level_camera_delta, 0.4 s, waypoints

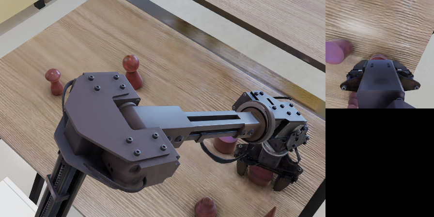R 159 569 277, 0 100 1, 90 0 -44, 49. Camera 586, 0 81 58, 100 0 0

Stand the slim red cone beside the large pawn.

R507441495503501494501
